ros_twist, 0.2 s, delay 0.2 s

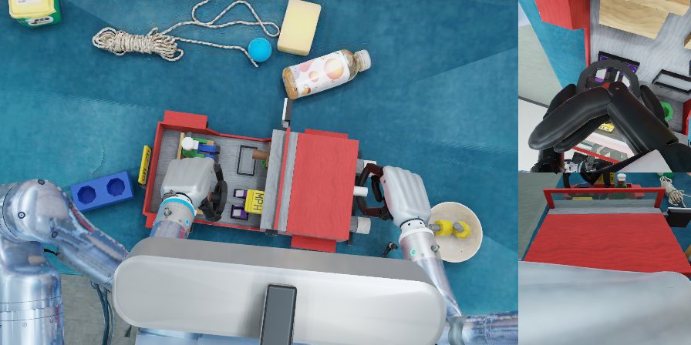R 376 -162 120, 2 86 -50, 100 -3 0, 16, tips -28 100 105, -50 114 131, -53 87 95, -55 85 65, -70 83 53. L 334 97 107, -18 -65 -74, 96 7 -29, 68, tips 27 90 129, 44 142 141, 38 76 82, 48 74 63, 62 70 51. Camera 222 6 1112, 17 2 -99, 12 -99 0

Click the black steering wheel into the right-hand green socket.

right_twist: {linear: {x: 0.000, y: 0.000, z: 0.000}, angular: {x: 0.00, y: 0.00, z: 0.00}}
right_gripper: {position: 0.000}
right_thumb: {thumb_x: 0.000, thumb_y: 0.000, thumb_z: 0.000}
right_index: {index_x: 0.000, index_y: 0.000, index_z: 0.000}
right_middle: {middle_x: 0.000, middle_y: 0.000, middle_z: 0.000}
right_ring: {ring_x: 0.000, ring_y: 0.000, ring_z: 0.000}
right_little: {little_x: 0.000, little_y: 0.000, little_z: 0.000}
left_twist: {linear: {x: -0.001, y: -0.023, z: -0.009}, angular: {x: 0.00, y: 0.00, z: 0.00}}
left_gripper: {position: 0.022}
left_thumb: {thumb_x: 0.000, thumb_y: 0.000, thumb_z: 0.000}
left_index: {index_x: 0.000, index_y: 0.000, index_z: 0.000}
left_middle: {middle_x: 0.000, middle_y: 0.000, middle_z: 0.000}
left_ring: {ring_x: 0.000, ring_y: 0.000, ring_z: 0.000}
left_little: {little_x: 0.000, little_y: 0.000, little_z: 0.000}
